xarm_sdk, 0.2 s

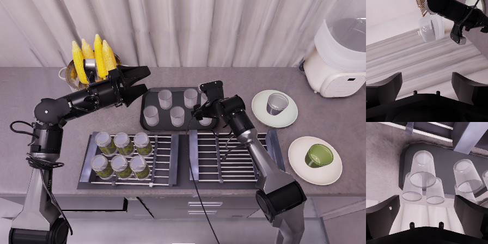R 487 -104 154, 54 16 -82, -26 96 1, 84. L 392 92 423, 50 -86 -9, 22 23 -95, 85. Camera 10 -11 859, 51 1 -86, -1 -100 -1
right.set_servo_cartesian([486.8, -103.6, 153.5, 179.2, 34.5, -165.2])
right.set_gripper_position(837)
left.set_servo_cartesian([392.3, 92.0, 423.1, -95.5, 17.6, -151.6])
left.set_gripper_position(847)

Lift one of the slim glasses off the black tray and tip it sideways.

right.set_servo_cartesian([490.1, -111.6, 141.8, 179.7, 32.6, -165.9])
right.set_gripper_position(850)
left.set_gripper_position(845)
